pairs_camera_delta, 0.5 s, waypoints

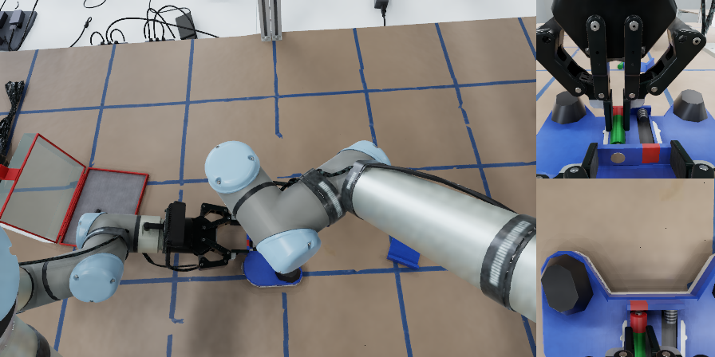R -7 109 793, 15 41 90, 3 91 -42, 13. L -50 127 796, 97 8 25, 4 91 -42, 62. Camera 823, -6 -41 -91

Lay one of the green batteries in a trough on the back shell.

R: position x=+1 y=+2 z=+3 rotation rx=-0.1 ry=-5.0 rz=+2.1 grip=-13 | L: position x=+0 y=+0 z=+0 rotation rx=+0.1 ry=+0.1 rz=+0.0 grip=-40
